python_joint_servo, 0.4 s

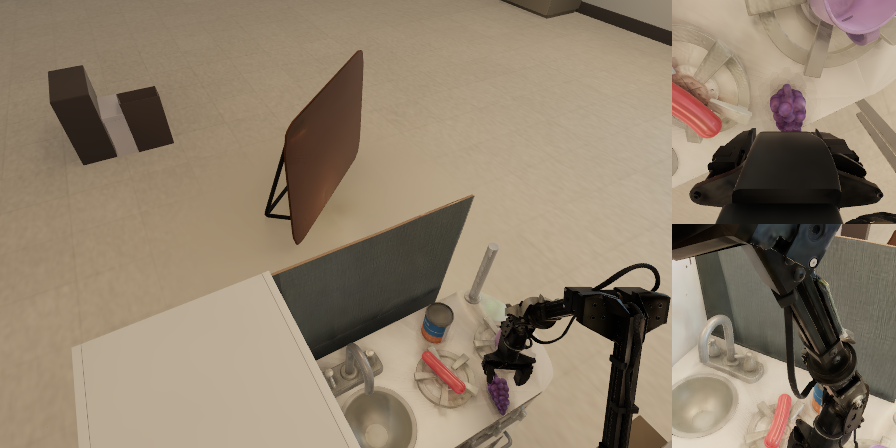R joints -27 35 29 3 42 1, 227 -113 74, -23 13 -96, -52 -86 0, 50. Camera 49 362 891, 63 -32 -71, -45 -89 0
arm.servo_j([-0.477, 0.608, 0.502, 0.057, 0.738, 0.017])
arm.gripper.move(0.050)

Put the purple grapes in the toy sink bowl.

arm.servo_j([-0.482, 0.641, 0.486, 0.047, 0.701, 0.003])
